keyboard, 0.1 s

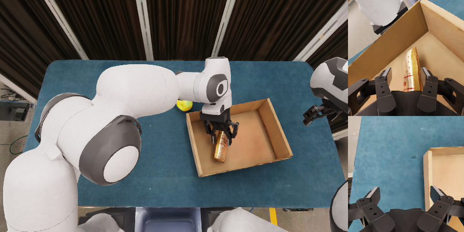R 520 674 242, 4 98 -21, -98 0 -19, 85. L 196 790 196, 16 71 -68, -83 47 29, 50. Camera 885, 1 93 36, 100 -1 0

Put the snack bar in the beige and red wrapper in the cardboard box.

R> x1 L> a1 r17 w3 z35
